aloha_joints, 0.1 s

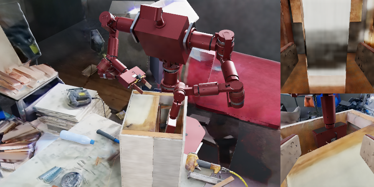R joints 164 -105 -100 -90 52 86 -42, 380 74 481, 21 92 -34, 98 -22 0, 63. L joints -24 62 10 -97 -79 67 0, 435 241 248, 6 -17 -98, -94 -33 0, 65. Camera 1680 739 1450, -73 -39 -56, -47 88 0
[-0.427, 1.078, 0.170, -1.689, -1.382, 1.166, 0.004, 0.88, 2.866, -1.830, -1.739, -1.576, 0.906, 1.496, -0.740, 0.85]

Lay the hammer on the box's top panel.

[-0.427, 1.078, 0.170, -1.688, -1.382, 1.166, 0.004, 0.85, 2.866, -1.830, -1.739, -1.576, 0.906, 1.496, -0.740, 0.85]
